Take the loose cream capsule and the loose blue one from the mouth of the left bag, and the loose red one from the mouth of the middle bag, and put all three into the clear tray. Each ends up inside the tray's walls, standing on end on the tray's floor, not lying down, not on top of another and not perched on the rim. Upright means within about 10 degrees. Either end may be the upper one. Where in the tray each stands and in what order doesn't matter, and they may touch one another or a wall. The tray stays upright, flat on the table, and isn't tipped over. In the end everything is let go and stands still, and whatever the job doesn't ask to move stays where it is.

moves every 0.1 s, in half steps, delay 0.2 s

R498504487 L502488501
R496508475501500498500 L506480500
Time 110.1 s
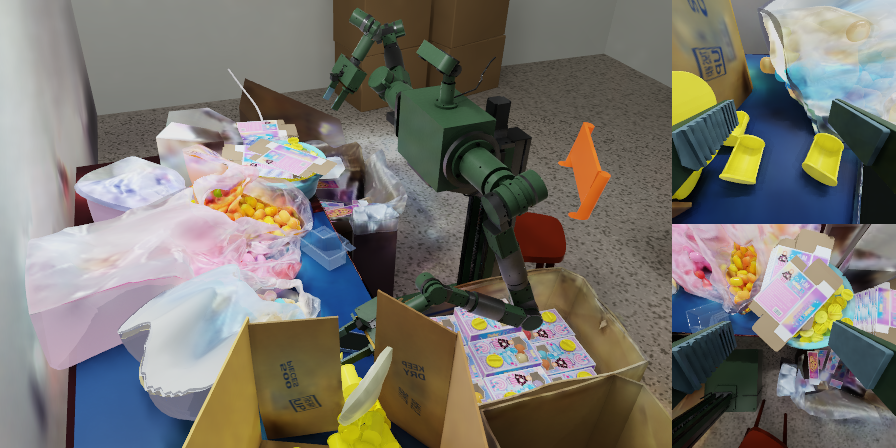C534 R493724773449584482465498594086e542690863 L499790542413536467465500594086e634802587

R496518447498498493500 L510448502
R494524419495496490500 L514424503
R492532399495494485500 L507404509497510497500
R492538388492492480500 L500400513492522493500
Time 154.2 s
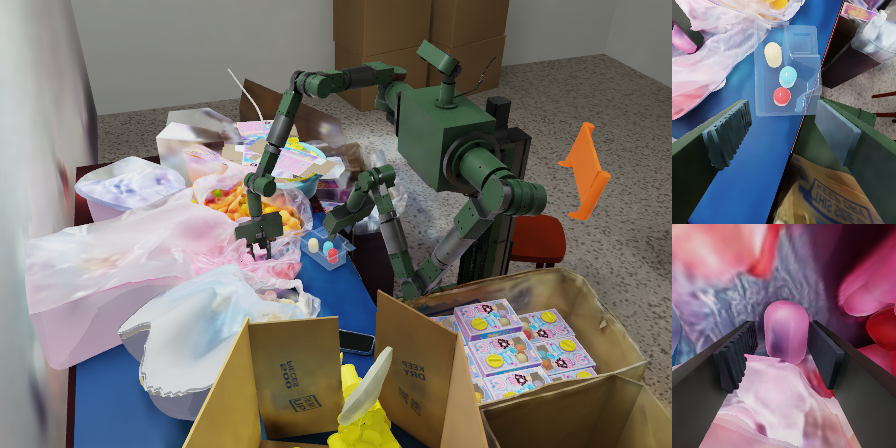C534 R438816666504600491409500459046e475676703 L500787664475589538578495562061e554789604

R504370512499500502510e528402546
R521392512e529412543
R536420513
R533452510
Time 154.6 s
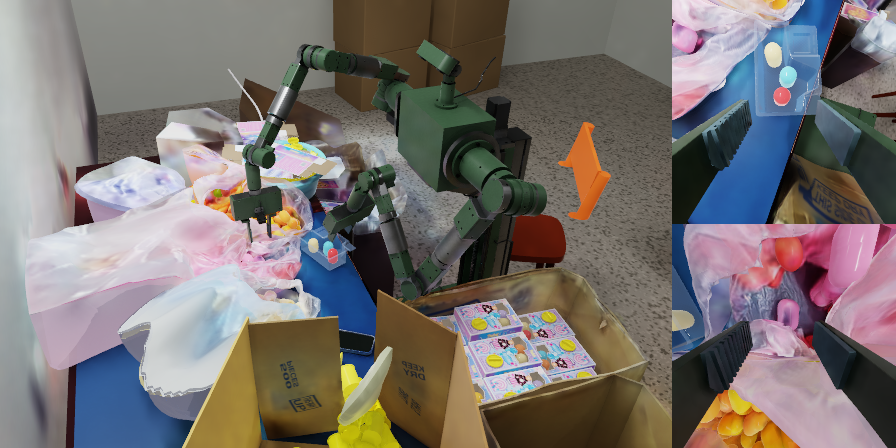C534 R439790669503599490408499460056e480657710 L500787664475589538578495562061e554789604

R524472504
R512488502
R504496499e493496512
Re490500511
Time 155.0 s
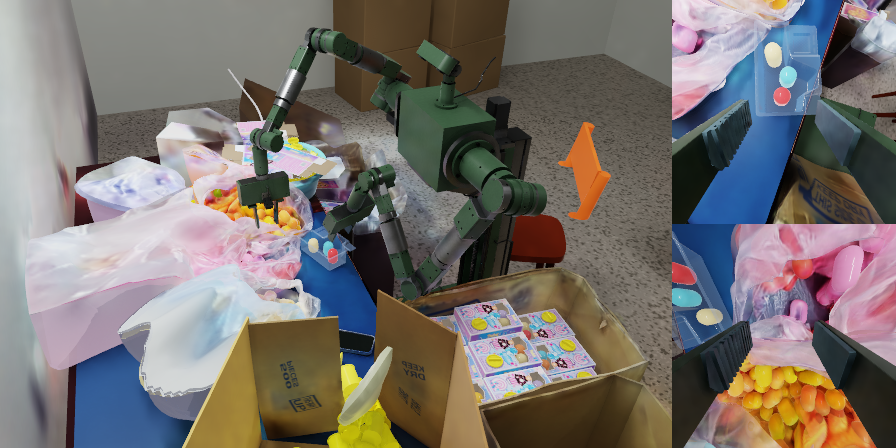C534 R445781671504599491408500460056e486647714 L500787664475589538578495562061e554789604

hold
hold
hold
hold
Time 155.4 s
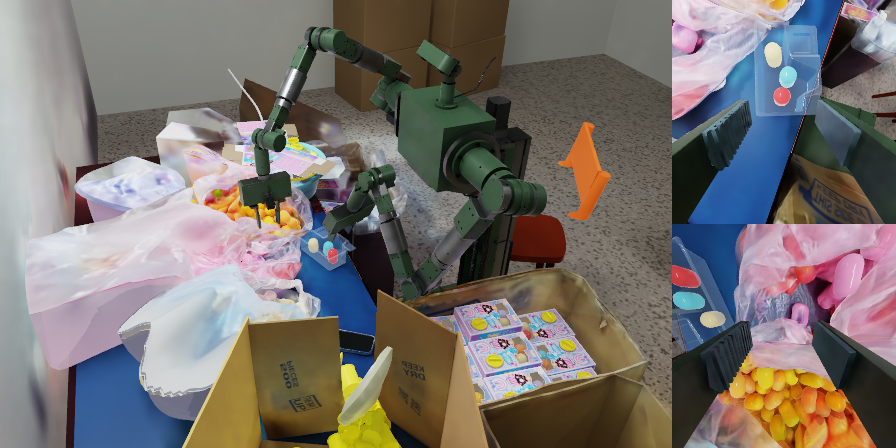C534 R446781670504599490409499459056e485646715 L500787664475589538578495562061e554789604

hold
hold
hold
hold
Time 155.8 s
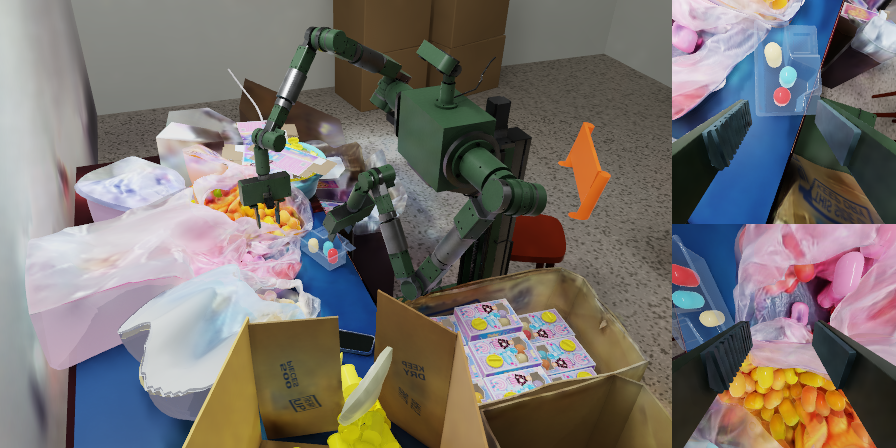C534 R446781670504599490409499459056e485646715 L500787664475589538578495562061e554789604

hold
hold
hold
hold
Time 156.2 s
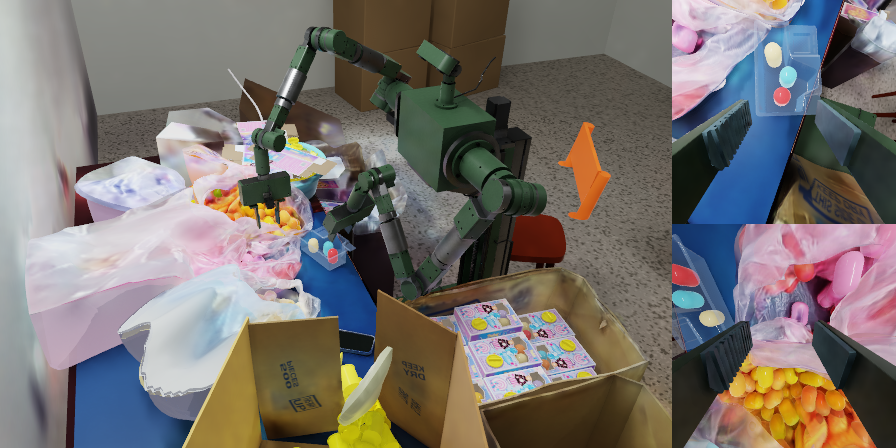C534 R446781670504599490409499459056e485646715 L500787664475589538578495562061e554789604

hold
hold
hold
hold
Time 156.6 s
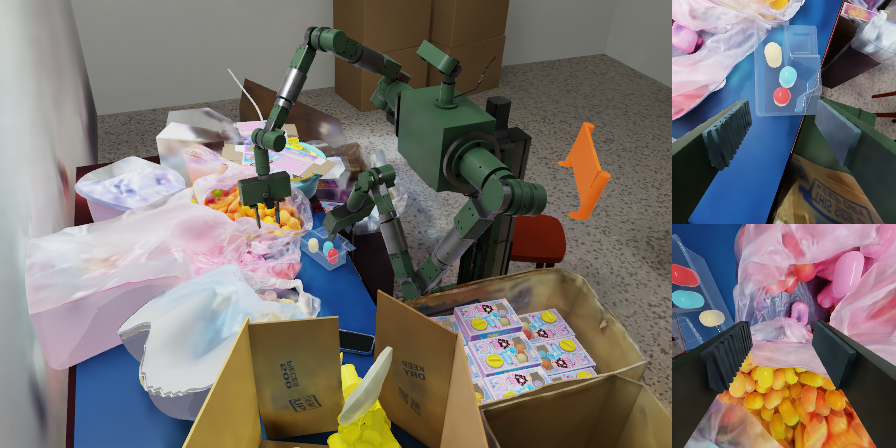C534 R446781670504599491409499459056e485646715 L500787664475589538578495562061e554789604

done
